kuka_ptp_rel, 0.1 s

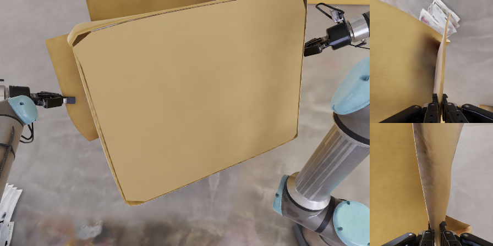R joints 45 -74 89 -60 -41 75, 545 -457 470, 20 86 -47, 70 -46 -55, 10. L joints 92 -78 94 -111 -146 48, 580 315 522, 8 -82 -56, 77 41 -49, 7. Camera 20 -1 1162, 49 -3 -87, -26 -96 -11

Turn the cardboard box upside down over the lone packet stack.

R: PTP_REL {A1 0.57, A2 0.36, A3 -0.69, A4 0.18, A5 -0.94, A6 2.23}
R: GRIP(0.0)
L: PTP_REL {A1 0.23, A2 0.80, A3 -0.70, A4 2.16, A5 -0.07, A6 0.24}
L: GRIP(0.0)
